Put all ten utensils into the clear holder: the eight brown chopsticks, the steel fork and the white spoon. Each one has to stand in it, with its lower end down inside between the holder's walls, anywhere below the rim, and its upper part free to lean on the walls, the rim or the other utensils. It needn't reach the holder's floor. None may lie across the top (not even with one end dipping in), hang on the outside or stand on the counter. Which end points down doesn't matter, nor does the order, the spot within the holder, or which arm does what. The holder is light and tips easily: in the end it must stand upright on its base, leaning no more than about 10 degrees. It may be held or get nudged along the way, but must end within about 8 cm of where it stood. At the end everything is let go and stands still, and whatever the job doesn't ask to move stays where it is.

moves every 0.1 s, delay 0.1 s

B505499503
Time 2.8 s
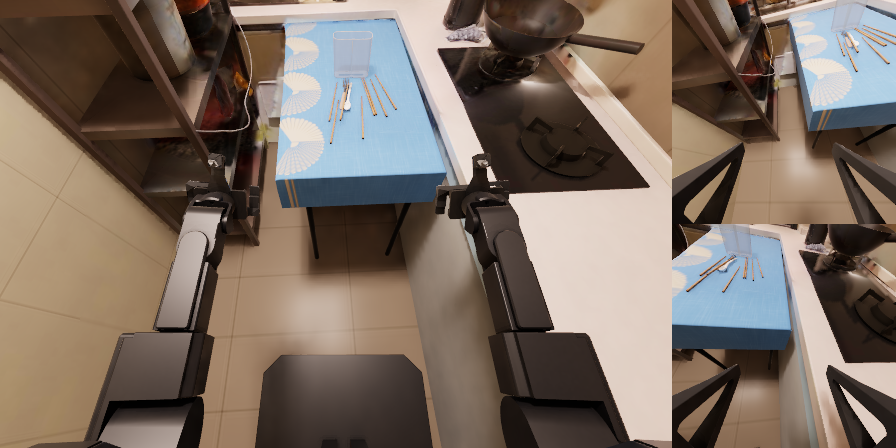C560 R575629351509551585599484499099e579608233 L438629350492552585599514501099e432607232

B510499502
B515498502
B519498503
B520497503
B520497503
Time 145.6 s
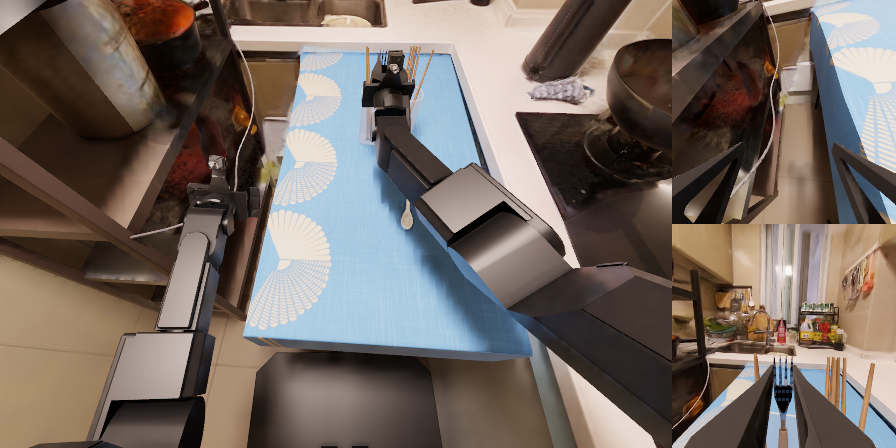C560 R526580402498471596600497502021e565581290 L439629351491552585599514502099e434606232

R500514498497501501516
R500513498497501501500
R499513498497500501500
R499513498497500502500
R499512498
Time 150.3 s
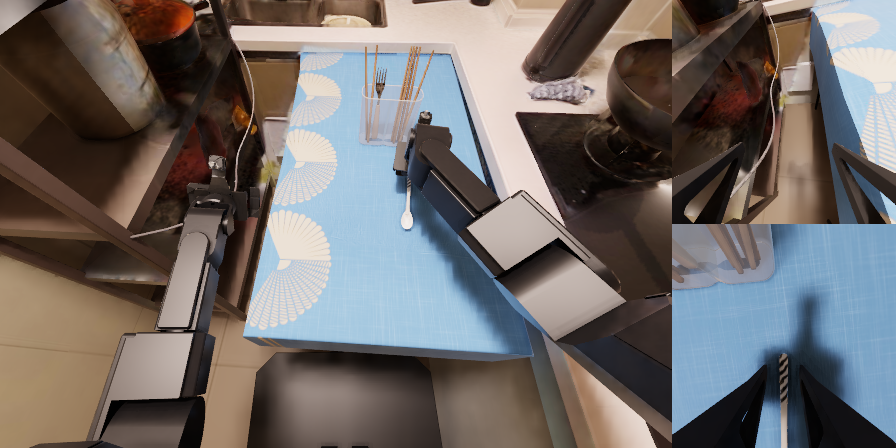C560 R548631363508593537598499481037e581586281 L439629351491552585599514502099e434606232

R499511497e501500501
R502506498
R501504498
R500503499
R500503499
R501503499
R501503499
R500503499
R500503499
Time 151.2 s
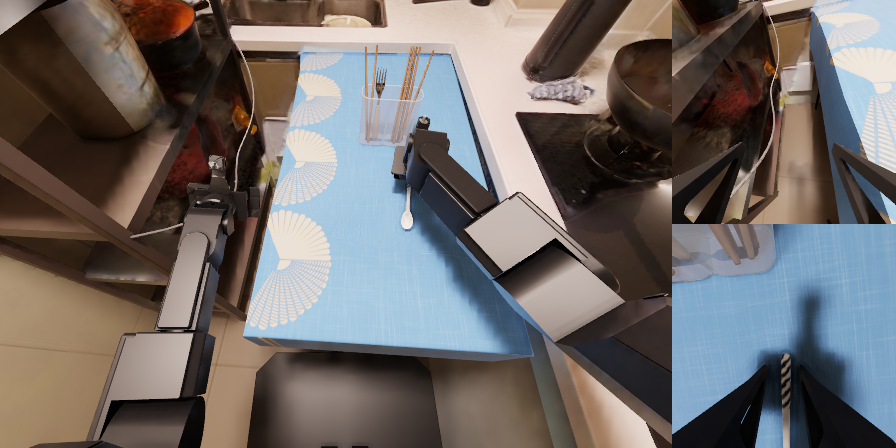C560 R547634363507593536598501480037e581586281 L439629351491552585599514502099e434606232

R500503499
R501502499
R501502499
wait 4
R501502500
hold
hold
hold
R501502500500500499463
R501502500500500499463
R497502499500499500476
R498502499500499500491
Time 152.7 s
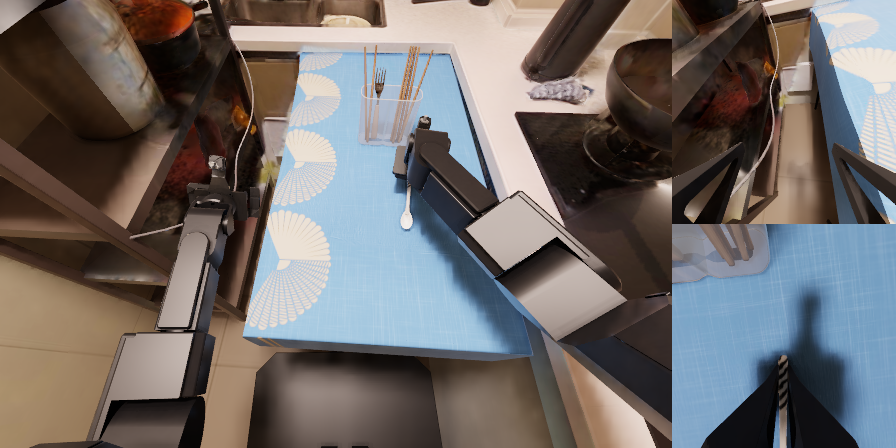C560 R548634363508593536598500480009e582585281 L439629351491552585599514502099e434606232

R498502499500499500491
R499502499500500500491
R499495499
R499487499
R496472500
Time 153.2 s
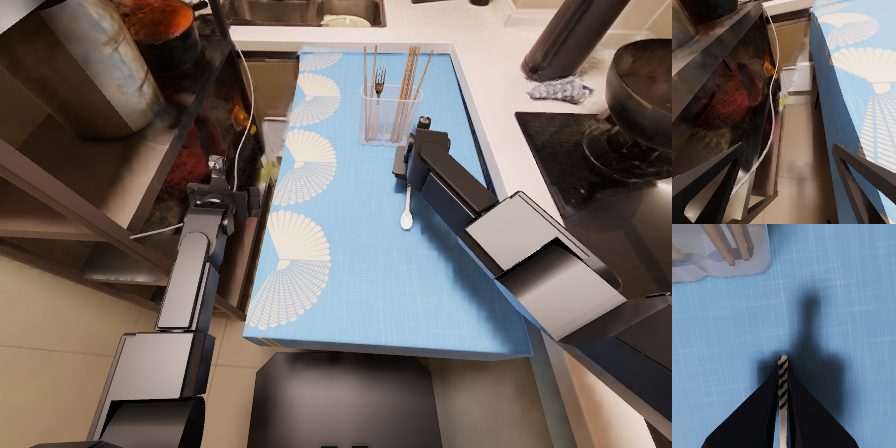C560 R548634363508593535598500480009e582585281 L439629351491552585599514502099e434606232

R495458505
R493440512513497500491
R489427518524496499491
R482424514529495499491
R478424512531494499491
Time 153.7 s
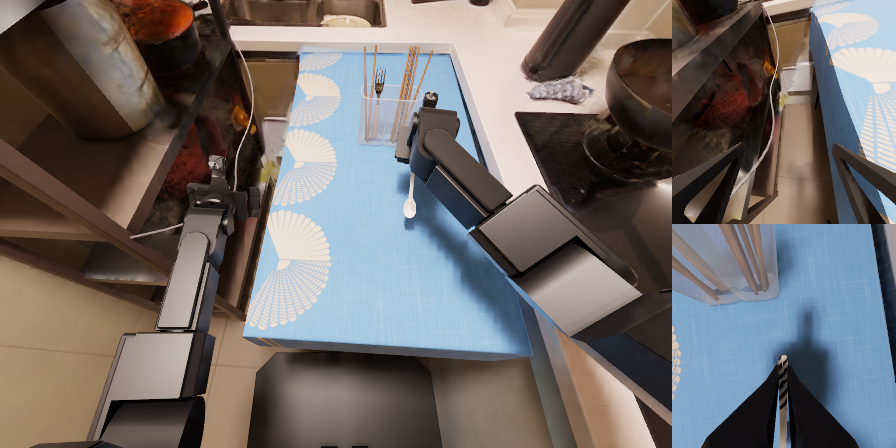C560 R546615364510587548598499481009e585583282 L439629351491552585599514502099e434606232

R475425512531494499491
R477428511531495499491
R475433511530495499491
R474437511529495499491
R473448509524495500491
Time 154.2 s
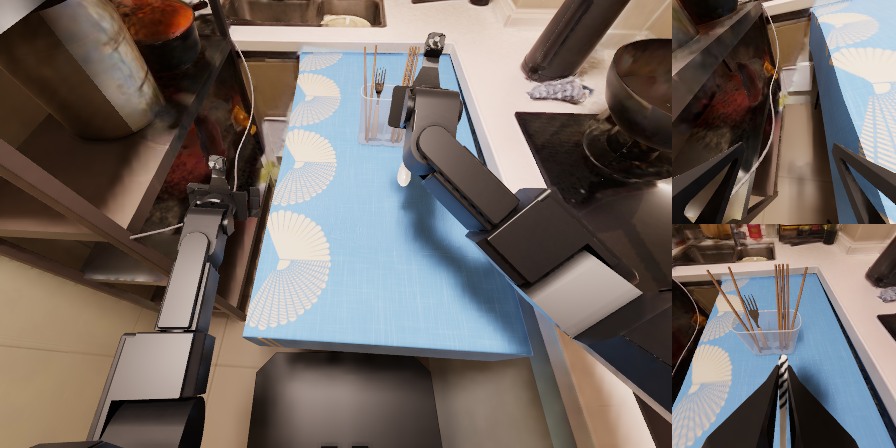C560 R537583371509548587599501489009e584583283 L439629351491552585599514502099e434606232

R477455508521495500491
R487469505513497501491
R494481501505499501491
R496485500503499501491
R496485500503499501491
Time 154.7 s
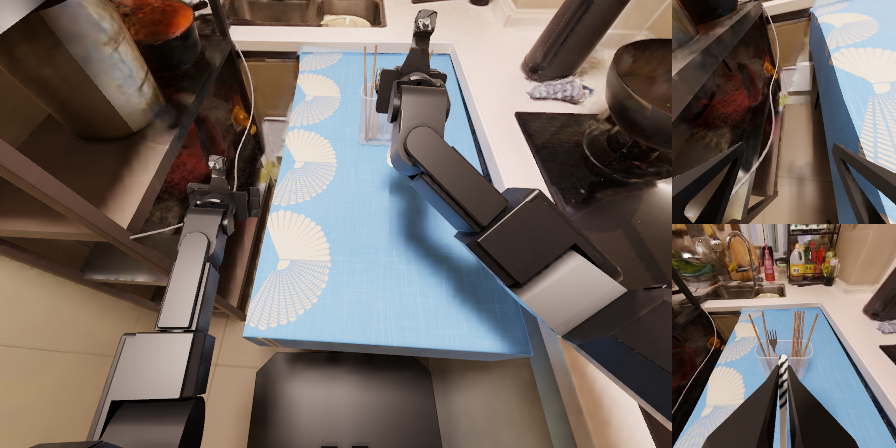C560 R532575373507534594600502492009e581583284 L439629351491552585599514502099e434606232

R496487500503499502491
R496487500503499502491
R497489500
R498493500
R500498500
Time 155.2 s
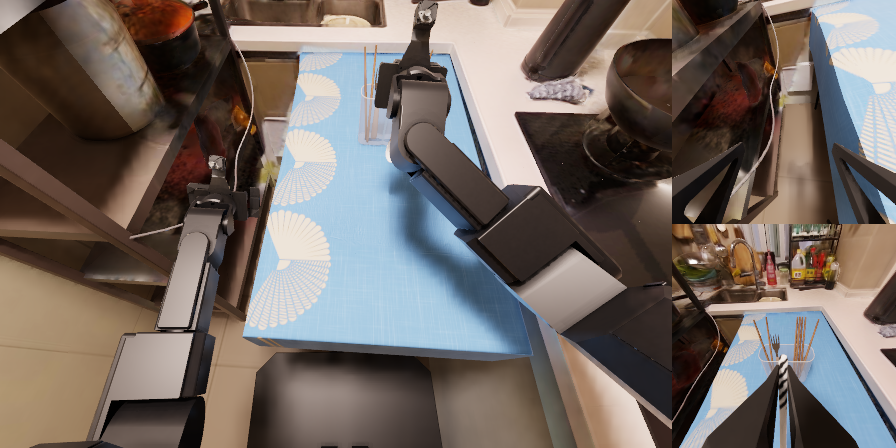C560 R531572373506532595600503493009e581583284 L439629351491552585599514502099e434606232

hold
hold
R497488506506499499491
R494474513512499499491
R490465521518498498491
R488465526522498497491
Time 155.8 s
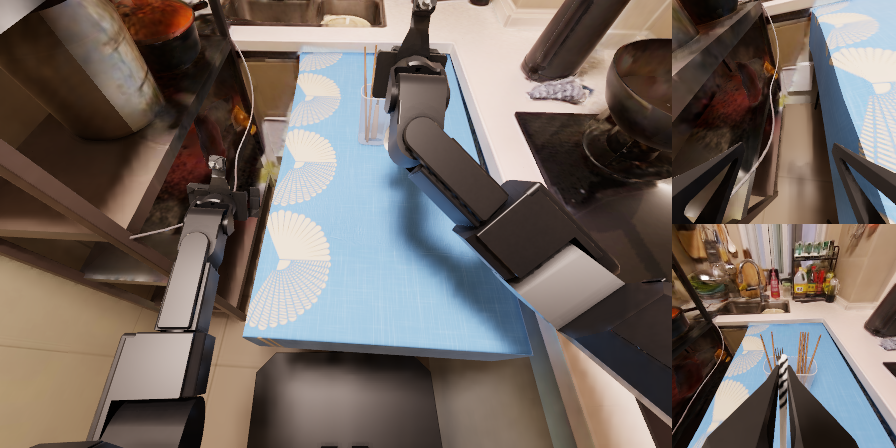C560 R527560377503513599600502497009e579582286 L439629351491552585599514502099e434606232

R493481528522499497491
R495491530522499497491
R500504533517500497491
R504510537512501498491
R509513537505502498491
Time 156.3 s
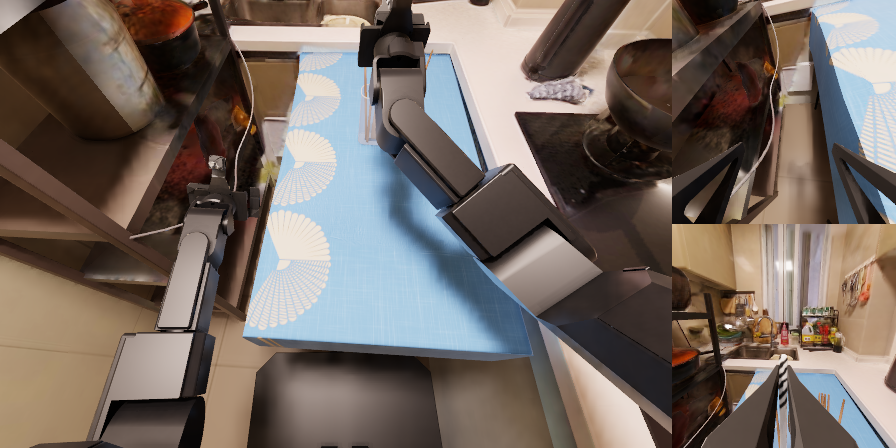C560 R522550388497475597600500503009e573580290 L439629351491552585599514502099e434606232

R510514536499503499491
R511511532498502499491
R509509529
R509510523
R508511520498502500491
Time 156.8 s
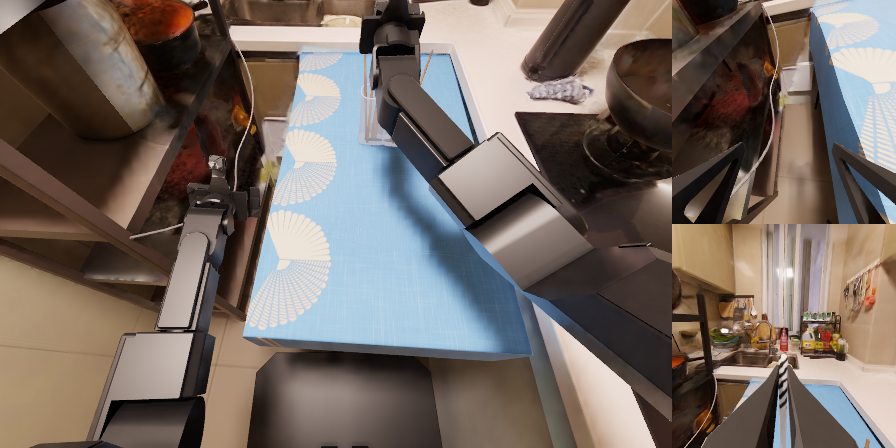C560 R524552403497472596600498503009e569574295 L439629351491552585599514502099e434606232

R505516511
R505519504
R504528499
R505535498
R504550497496501500491
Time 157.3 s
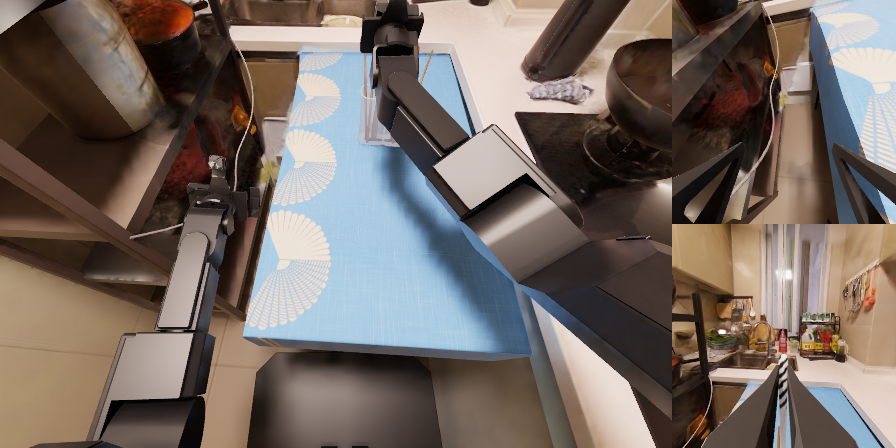C560 R524554405497470595600498502009e567573296 L439629351491552585599514502099e434606232

R505555496496502500491
R505556496496502500491
R504555496497501500491
R505550497497501499491
R506547498496502499491
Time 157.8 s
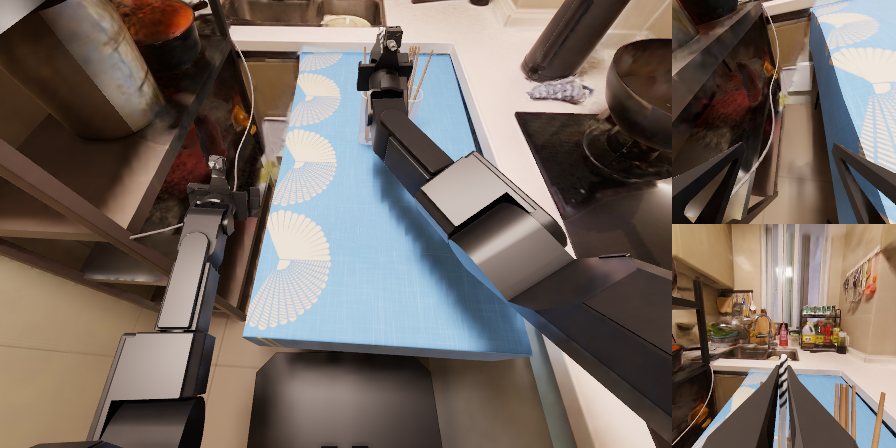C560 R523572403497470595600499502009e564578293 L439629351491552585599514502099e434606232

R506538498496502500491
R505533498497501500491
R505523498498501500517
R506518499497501500517
R504513499497501500515
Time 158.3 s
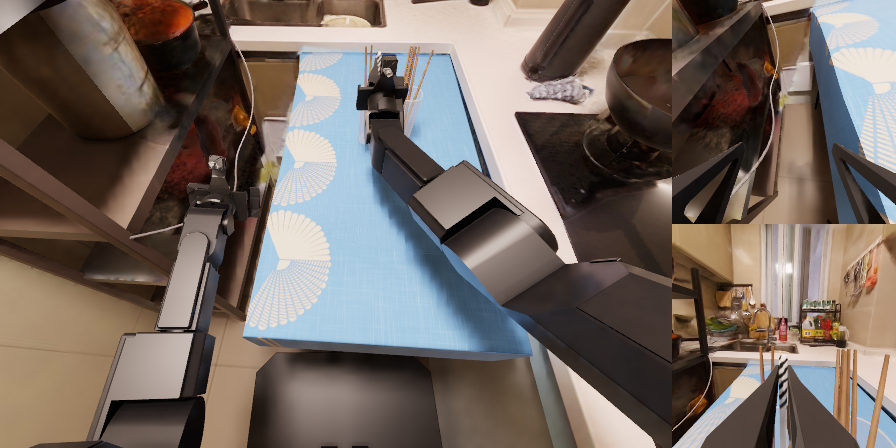C560 R524582402497472596600498502016e562580292 L439629351491552585599514502099e434606232

R504512499
R504511499
R504511499
R504511499
R503509499
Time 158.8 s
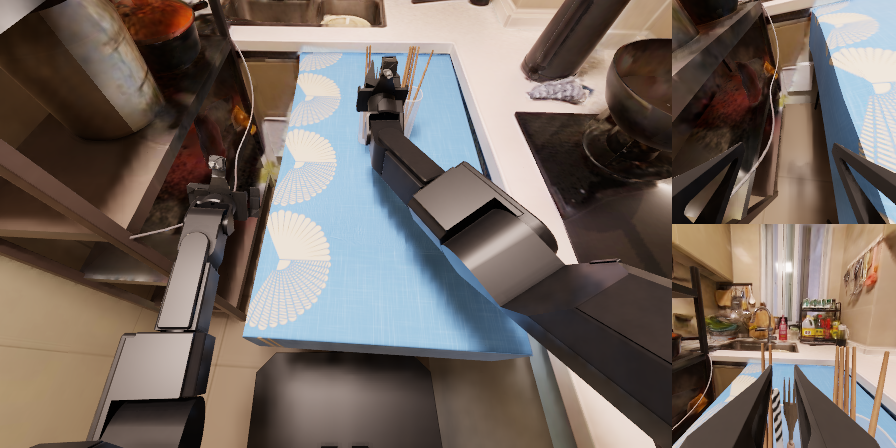C560 R524583402498472596600498502024e562580291 L439629351491552585599514502099e434606232

R503506500
R502503500
R502502501
hold
hold
